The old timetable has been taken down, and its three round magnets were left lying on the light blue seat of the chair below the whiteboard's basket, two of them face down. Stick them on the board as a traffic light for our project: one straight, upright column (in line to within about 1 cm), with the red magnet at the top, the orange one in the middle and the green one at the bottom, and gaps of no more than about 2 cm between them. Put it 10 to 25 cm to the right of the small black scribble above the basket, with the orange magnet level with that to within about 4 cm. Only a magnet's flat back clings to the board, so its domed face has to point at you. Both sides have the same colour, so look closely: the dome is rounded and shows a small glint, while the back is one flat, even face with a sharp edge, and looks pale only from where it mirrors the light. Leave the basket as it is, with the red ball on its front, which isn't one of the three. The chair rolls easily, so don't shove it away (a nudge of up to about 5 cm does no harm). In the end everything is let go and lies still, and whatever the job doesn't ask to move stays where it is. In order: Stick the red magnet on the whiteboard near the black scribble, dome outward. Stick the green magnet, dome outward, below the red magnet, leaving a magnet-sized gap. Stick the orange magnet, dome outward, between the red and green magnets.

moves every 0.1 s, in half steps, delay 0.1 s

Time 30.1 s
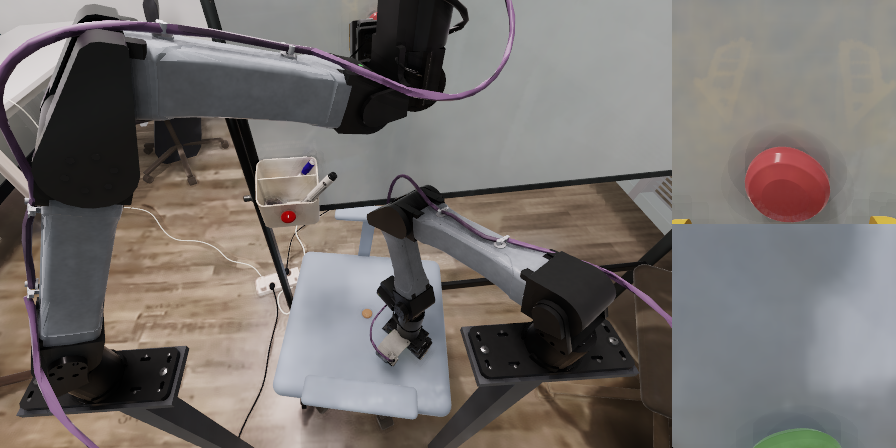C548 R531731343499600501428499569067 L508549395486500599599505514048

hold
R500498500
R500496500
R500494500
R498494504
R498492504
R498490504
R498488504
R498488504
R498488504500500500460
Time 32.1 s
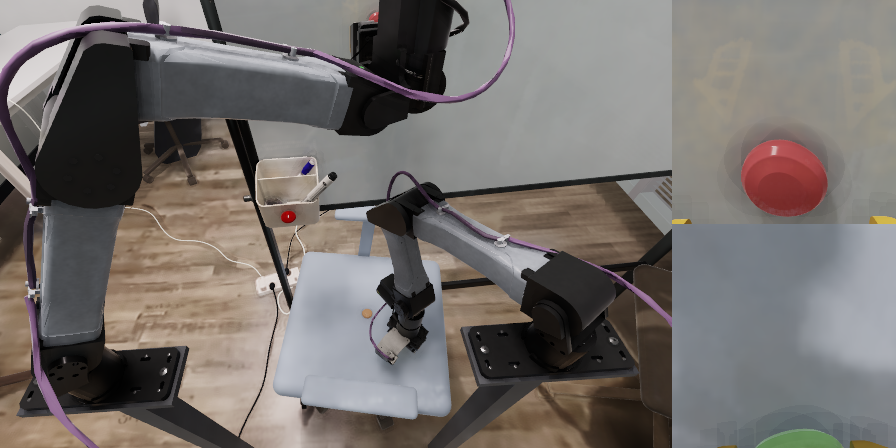C548 R530729344499600502428498569029 L508549395486500599599505514048

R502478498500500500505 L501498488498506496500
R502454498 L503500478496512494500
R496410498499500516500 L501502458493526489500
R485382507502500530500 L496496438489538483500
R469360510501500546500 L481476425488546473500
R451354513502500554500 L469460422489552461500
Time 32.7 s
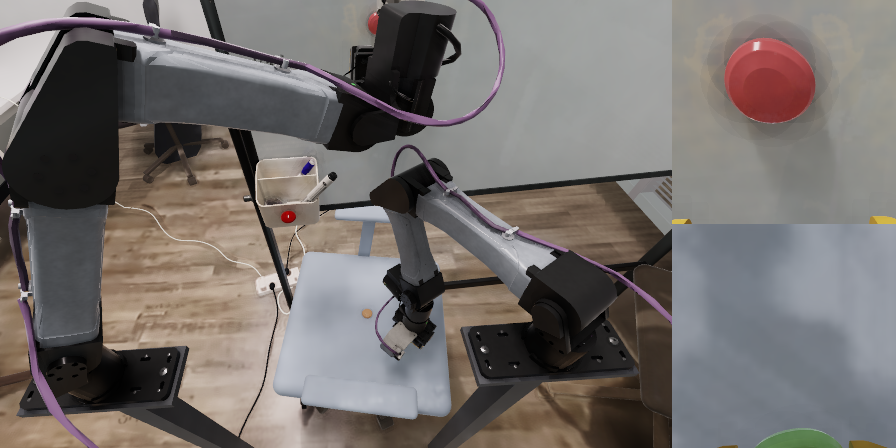C548 R533714341495600499428497570026 L508557390496507600600509503048

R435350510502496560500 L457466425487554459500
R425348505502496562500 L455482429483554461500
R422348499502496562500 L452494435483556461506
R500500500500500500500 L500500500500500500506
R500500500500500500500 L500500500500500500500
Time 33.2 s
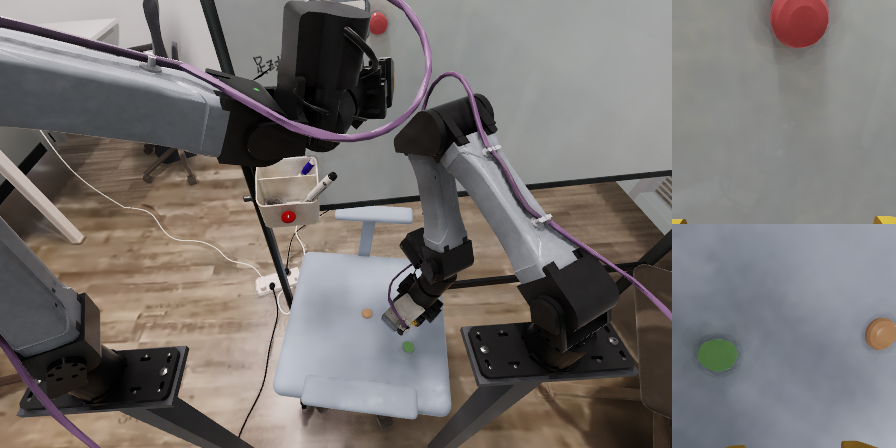C548 R525685343467595501432476570024 L501558377527516595596492474052

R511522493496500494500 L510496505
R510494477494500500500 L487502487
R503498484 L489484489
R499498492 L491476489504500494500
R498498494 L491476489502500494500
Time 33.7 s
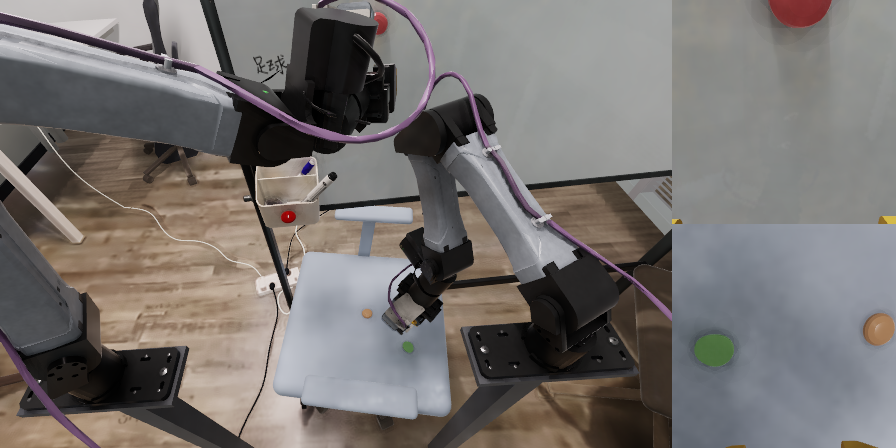C548 R526686343469595501432477570024 L502560378525518595597494476053

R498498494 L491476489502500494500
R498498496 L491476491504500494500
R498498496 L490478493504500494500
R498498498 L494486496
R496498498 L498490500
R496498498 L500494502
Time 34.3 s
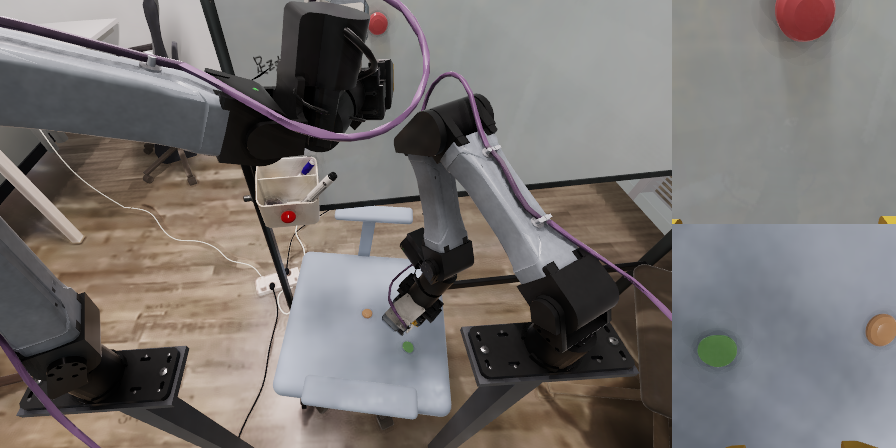C548 R526686343470595501432477570024 L501558377526517595597493475053

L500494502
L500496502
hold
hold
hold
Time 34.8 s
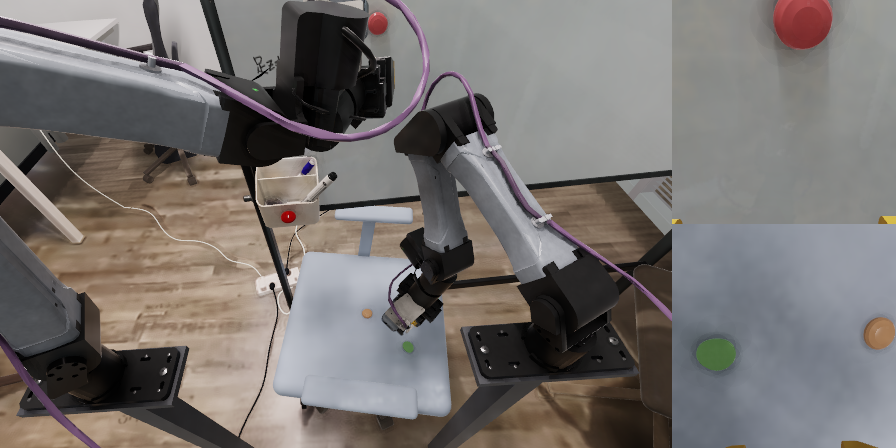C548 R526686342469595501432477570024 L501557377526515595596492475053

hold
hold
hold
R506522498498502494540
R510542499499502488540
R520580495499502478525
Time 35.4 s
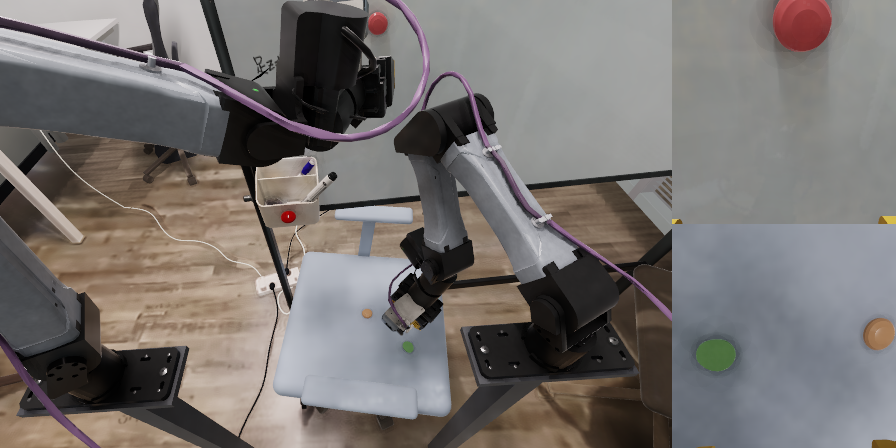C548 R526686343468595501432477570053 L501557377526515595596492475053

R535616486498504466500
R546630475495506458500
R550626475497508456500
R552610475497510458500
R554598474497510462500
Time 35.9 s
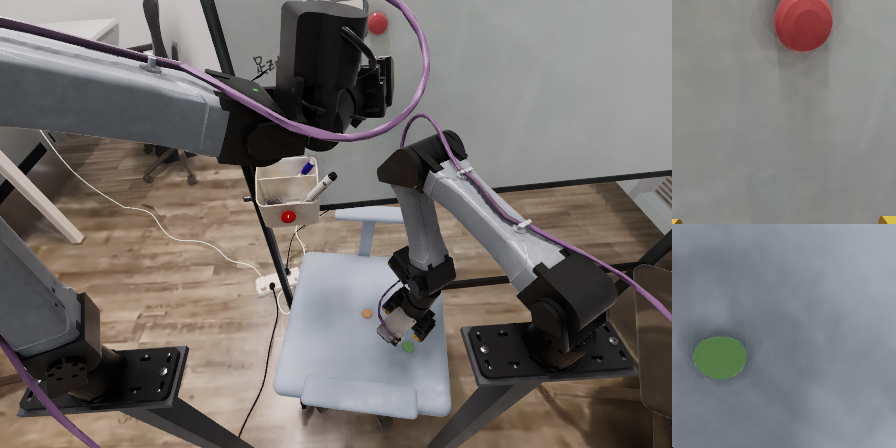C548 R526705344481598502429485569067 L501557377526515595597492475053

R552576471494508466500
R548562471494508470500
R542542471496506476500
R538530470495504480500
R538522468493504482500
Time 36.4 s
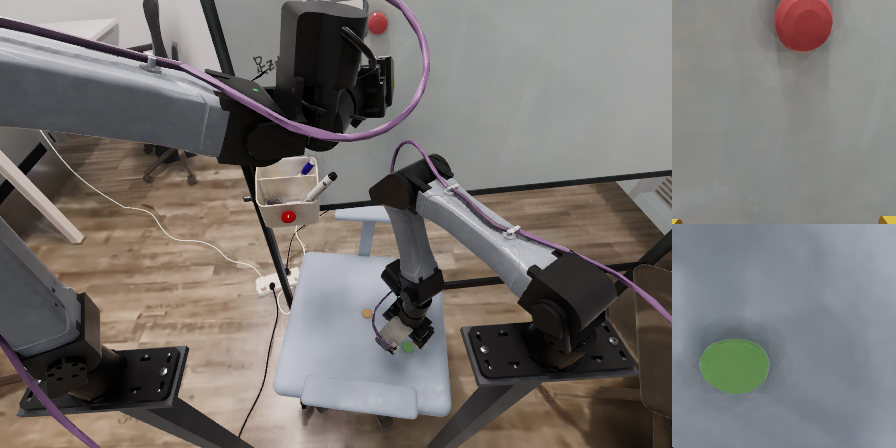C548 R529715344492600503430492571067 L501557377526515595597492475053

R536522468493504484500
R532522470495504486500
R532522472495502486500
R528518474495502488500
R519510483497502492500
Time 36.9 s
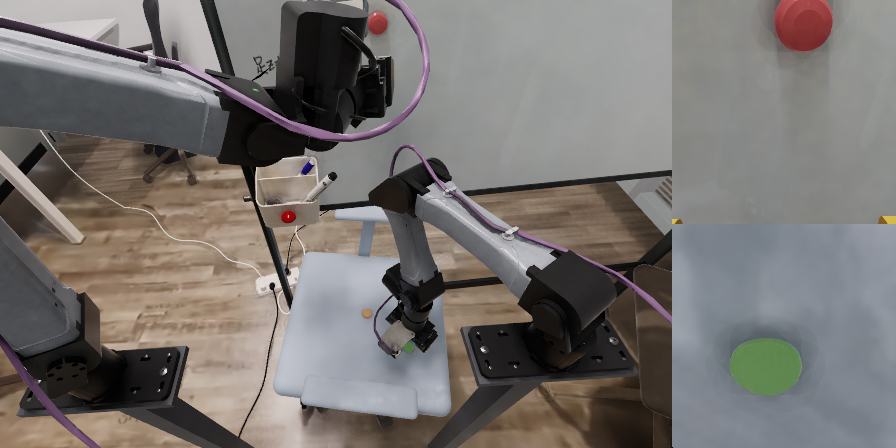C548 R532717342497600501430497572067 L501557377526515595597492475053

R506504496
hold
hold
hold
hold
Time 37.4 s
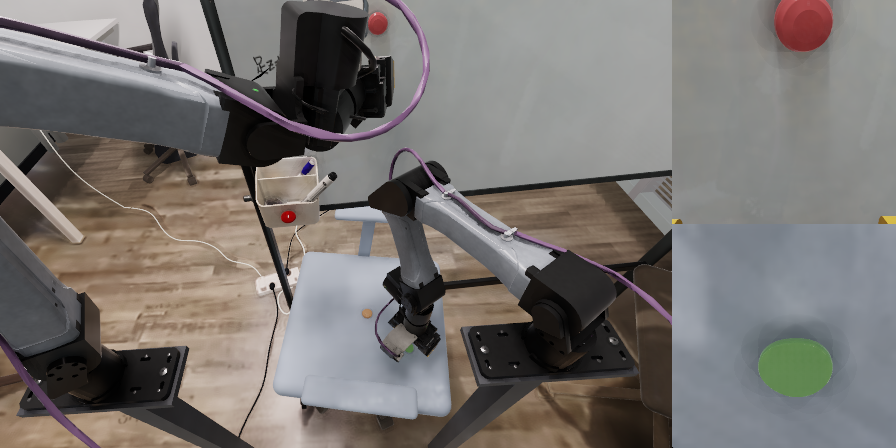C548 R533718341499600501431499572067 L501557377526515595597492475053

hold
R498508498
R498516498
R496532496
R494542494
R494550494
R498550494
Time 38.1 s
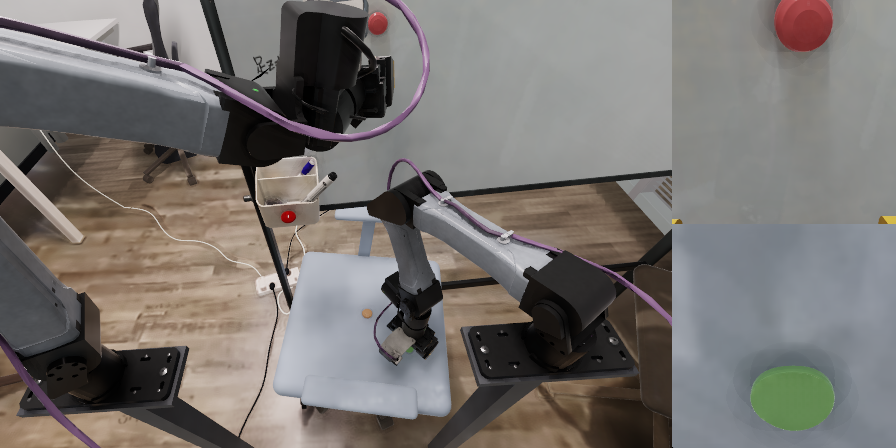C548 R532723340499600501431499572067 L501557377526515595597492475053

R500540496
R500530498
R500514500
R500506502
hold
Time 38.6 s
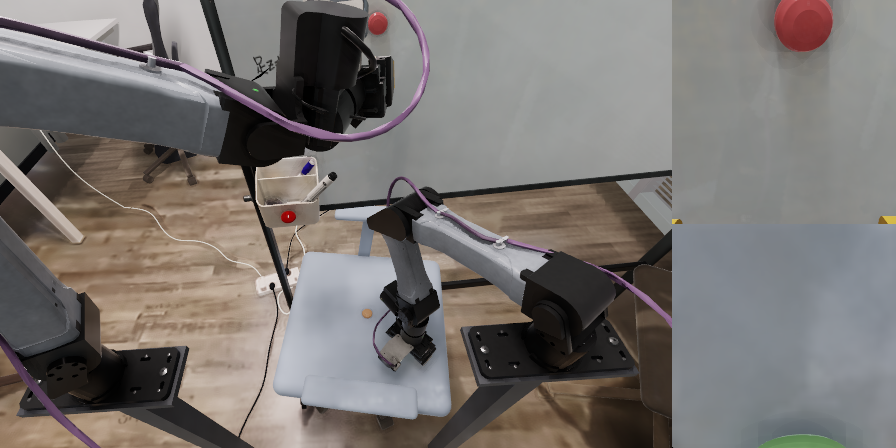C548 R532731340499600501431499572067 L501557377526515595597492475053

hold
R500500500500500500460
R500500500500500500460
R500500500500500500471
R500500500500500500488
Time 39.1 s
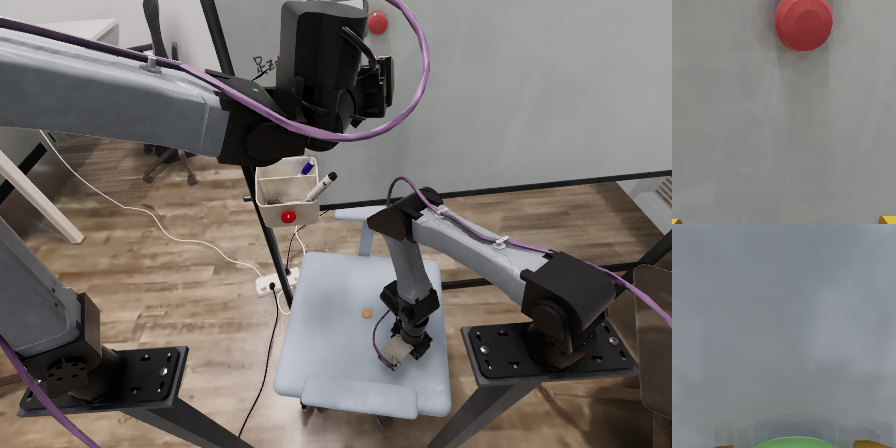C548 R532731340499600501431499572031 L501557377526515595597492475053

R500500500500500500489
R500500500500500500489
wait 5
R500476502500500502504 L494502494496504498514
R500454500 L489506489496510496514
R496406502499500516500 L477508480493518491507
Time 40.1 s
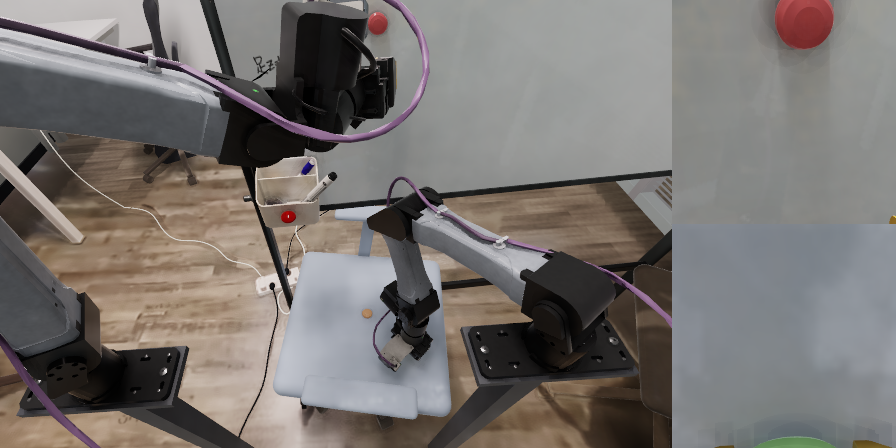C548 R533730338500600499431501572031 L501559377526516595597493475063

R476368522504498532500 L472496472491526485500
R445342548511498551500 L464480466490534473500
R420336563518498563500 L462478461488540469500
R408334558518494567500 L463486455484544467500
R405332546515494569500 L469490452484546465500
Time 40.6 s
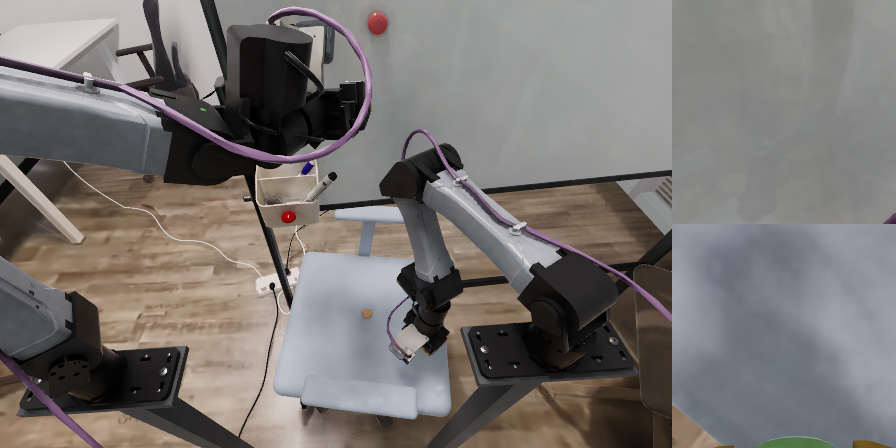C548 R535705334488599494433496575031 L491564372538522590592488464067

R405330538513494569500 L475490448484550465500
R406328534513494569500 L476492444484552465500
R406326530513494569500 L478486444484552465500
R406324526512494567500 L478482440484552465500
R408322522512496567500 L482480439486552465500
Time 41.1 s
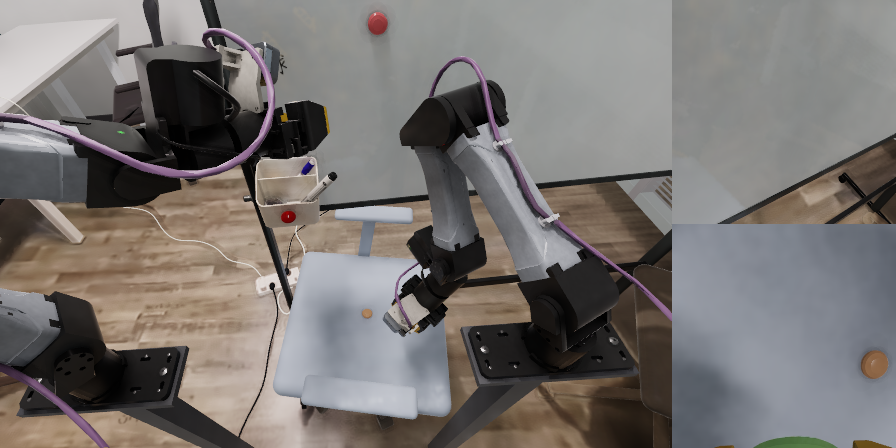C548 R523675336457590496438473574031 L481568364560525576580471447067

R411320514508496567500 L482484437486552467500
R416322500502496564500 L482488437486552469500
R420322493498496562500 L482486437486552469500
R423322487496496562500 L482482435488552469500
R425322483494494562500 L484480433488552469500
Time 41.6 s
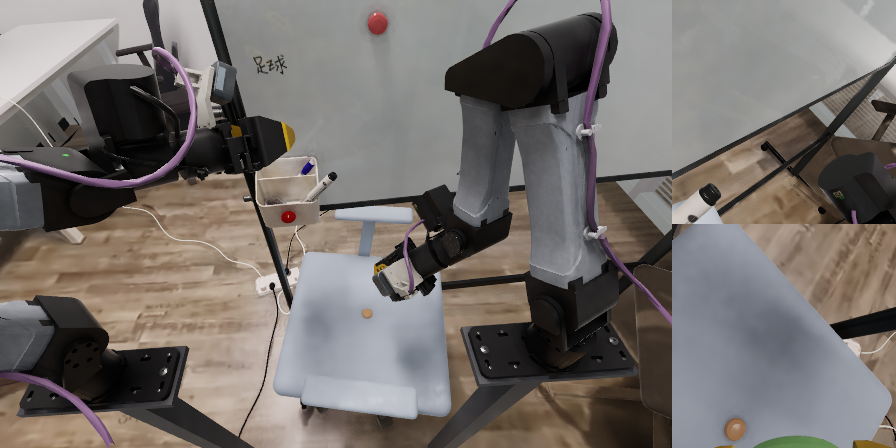C548 R509643340429570502451448571031 L473572356577523559562454437067

R429322481492494560500 L485478431490554467500
R431320483492494560500 L485476431492554467500
R435318482492492558500 L485474429494554470500
R439320480492492558500 L485472427496554470500
R443318480492490556500 L489470427496554470500
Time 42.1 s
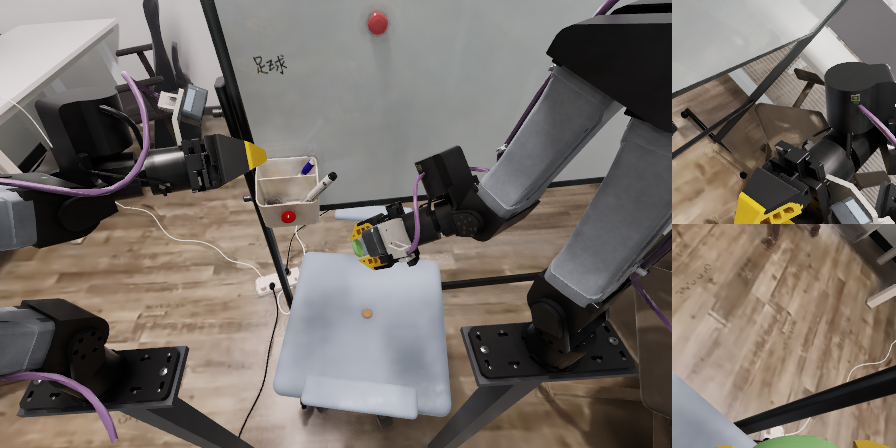C548 R497612339410544502470436571031 L467575348590517539541438433067

R443312484496490556500 L493472429496552472500
R444310492502492556500 L502472438498548476500
R446308498508492557500 L509476449499544480500
R454322501512494553500 L519480461499536484500
R462334501515494549500 L524480472501528488500
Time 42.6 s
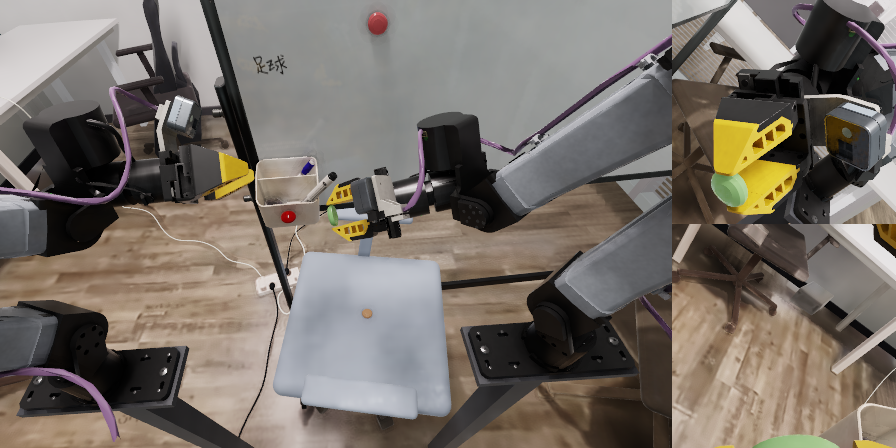C548 R488588336402522498484438577031 L467573340598506518517430431067

R472356498517494543500 L524480478503522490500
R478370499519496539500 L525480480505518492500
R488394497520496533500 L517480483504514494500
R492408497522498528500 L511482487506510494500
R496418500524498526500 L505482490506508494500
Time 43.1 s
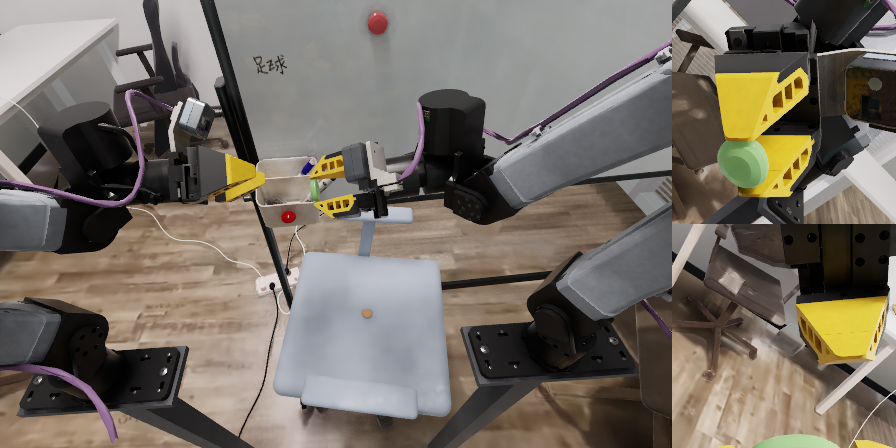C548 R484576336401510496491439579031 L470573338599503511510428431067

R496420500524498524500 L505484490504508496500
R496422500524498524500 L505488490502508496500
R496424500524498524500 L505488490502508498500
R498434498523498522500 L503490490502508498500
R500452498517498515500 L503492492502506498500
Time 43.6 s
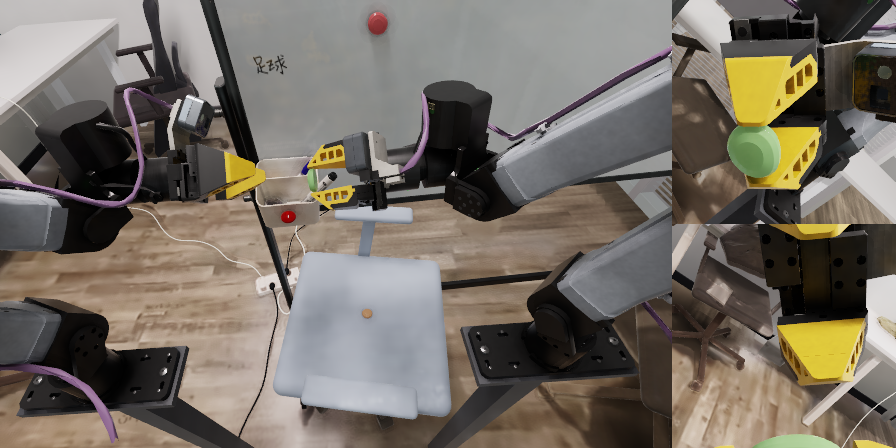C548 R483571337400505497494435576031 L470572337600502510508429430067

R500472498511498511500 L502492496
R500484498508498507500 L502492498
R500494498 L500496500
L500496502
R500504500 L500496502
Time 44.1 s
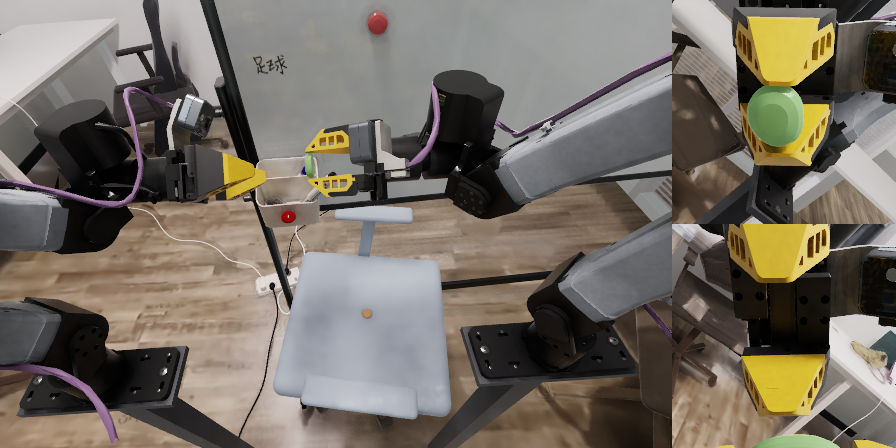C548 R483566336400499496498430571031 L471571336600501507506429429067

R500506500 L500496504
R500506500 L500496504
R500506502
R500506502
R500506502
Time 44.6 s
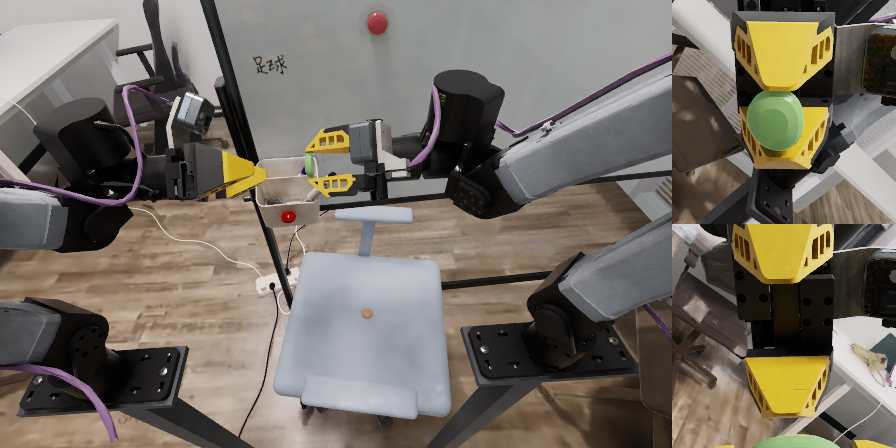C548 R483566336400499496498430571031 L471571336600501507505430429067

R500506502
R500506502
R500506500
R500506502
R500506502
R500506500
R500506500
R500504502 L508502503
R500506500 L516502503
R500504500 L532502506
L543500511
L555496518
L559494522504492498500
L559492522504490498500
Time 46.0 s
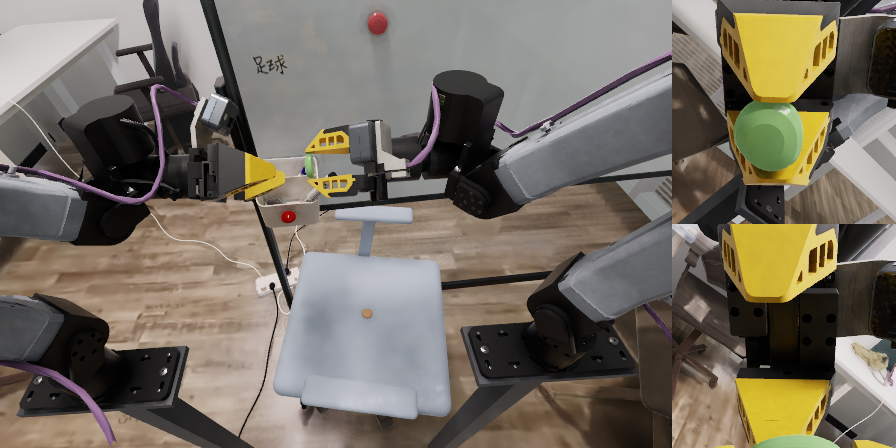C548 R483566336400499496497430571031 L478572336600502502503428430067

L555494522504488498500
L543494521504488496500
L531494518504488496500
L517494517504490496500
L507490513506492496500
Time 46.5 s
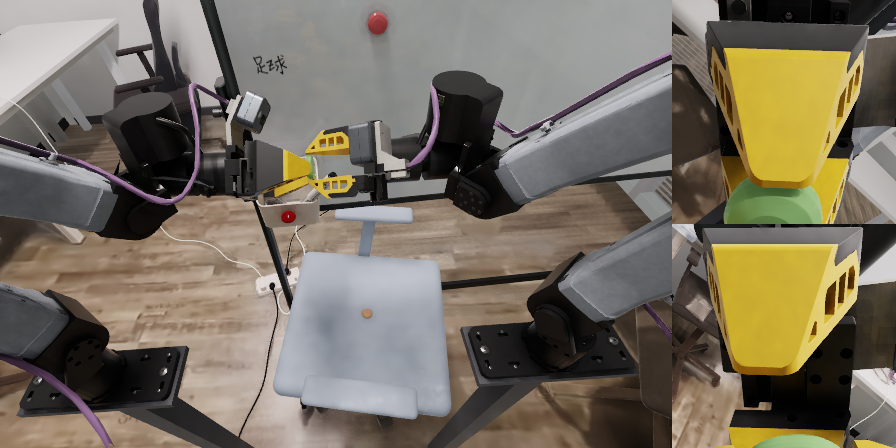C548 R483567336400500496497431572031 L488572337600503503504428431067

L503490512506492496500
L503492508504494498500
L501492508504494498500
L502492506504494498500
L502496504
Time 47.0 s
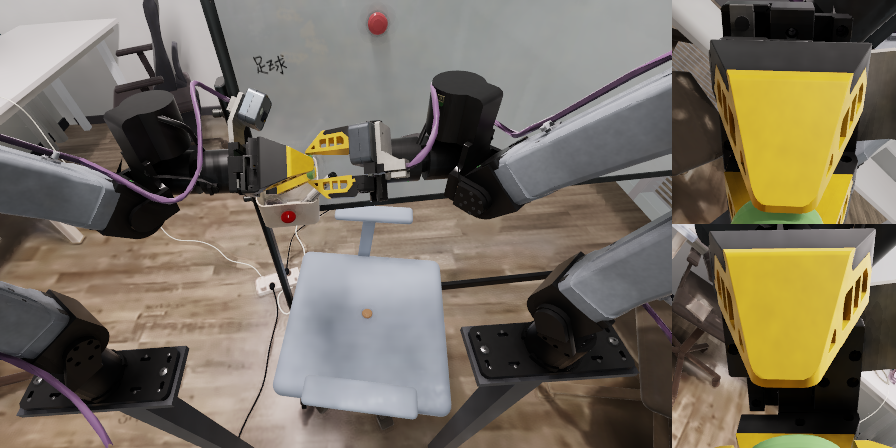C548 R483567336400500496497431572031 L488572338600502505505429430067

L502496502
L500496500
L498496500
hold
hold
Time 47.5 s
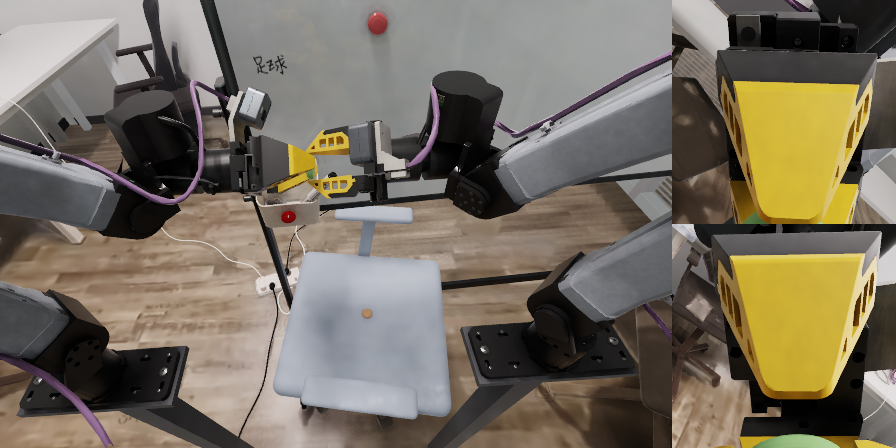C548 R483567336400500496497431572031 L489571339600502507506429430067

hold
L498498498502502498460
L498498498502502498460
L498500498500502500471
L498502498500502500491
L500502498500502500492
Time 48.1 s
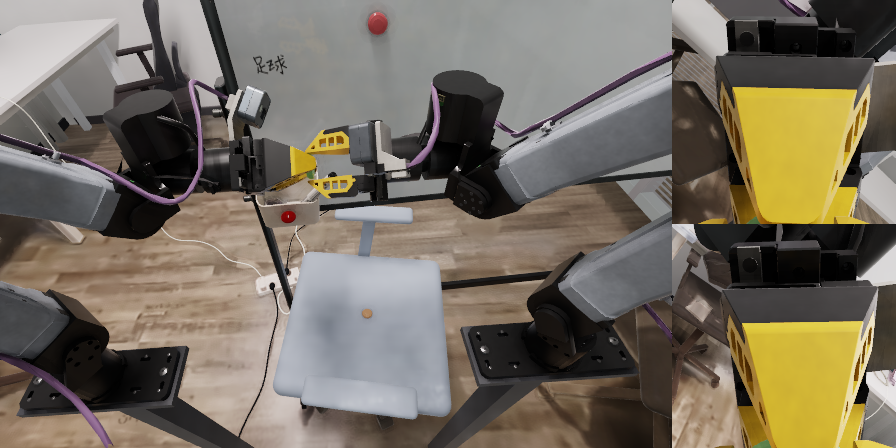C548 R483566336400500495497430572031 L489571339600501507506430429027

L500502498500502500493
L500502498500502500493
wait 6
R500502500500500500518 L500502498500502500505
R500502500500500500518
R500502500500500500512
L500508502
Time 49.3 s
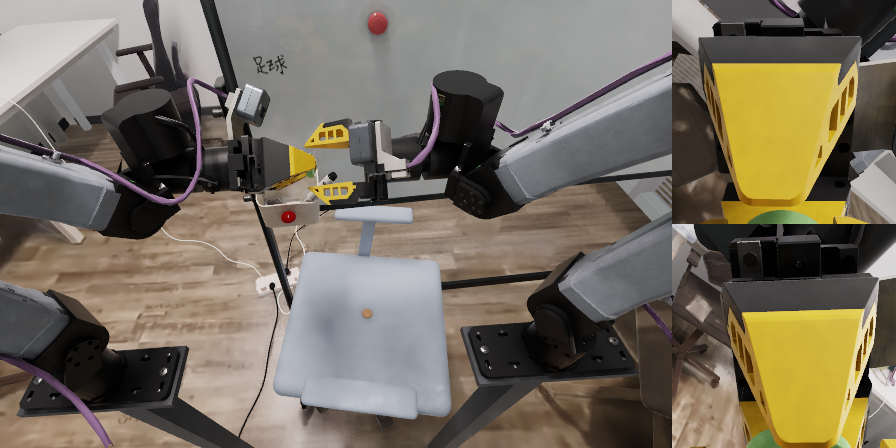C548 R483566336400500495497430572047 L489570338600500506504431428027

L500510502496498504500
L500508502496498504500
R518502501500500498500 L482508503496496504500
R536502502 L464508502496494504500
R550504503497500490500 L448508503501482508500
R554506500493500484500 L440502496507474513500
R554540500488496473500 L454498505513464517500
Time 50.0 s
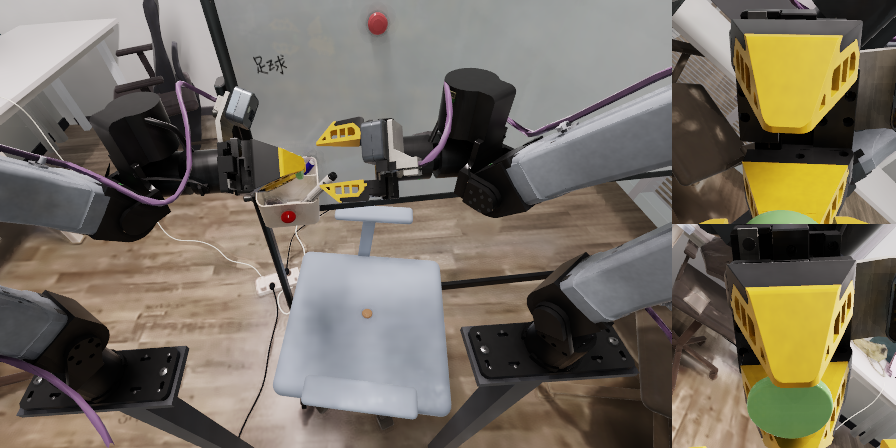C548 R488566337400502498497430571048 L484571339599501510508431428027

R554578504484494465500 L466506524513454521500
R547624515479494458500 L485520545508446527500
R541646517481494457500 L496528556506442528500
R533662516483492459505 L508516565510440529500
R531662516487492461505 L511494573518438527500
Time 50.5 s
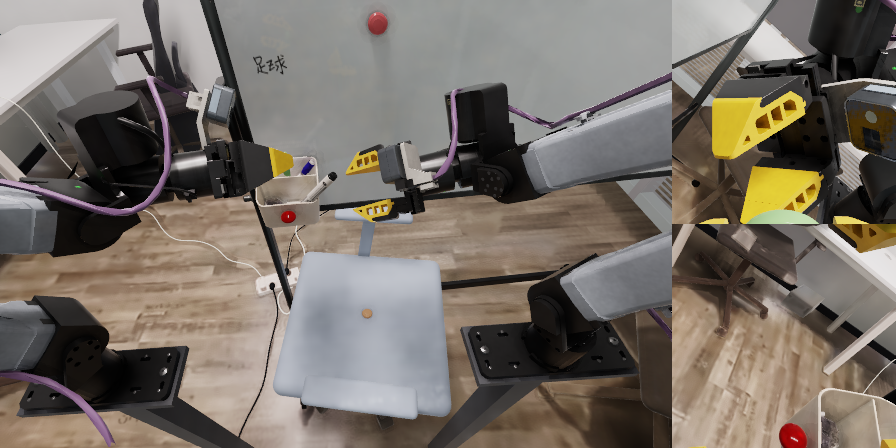C548 R498586341403525498483440579049 L481571342594510532531440427027

R527654522492492465505 L517480581522436526500
R524650532496494468500 L518484585520434525500
R524650538500496468500 L518488587520434527500
R521652540500496468500 L518484587520432525500
R521652544502496470505 L518476585522432524500
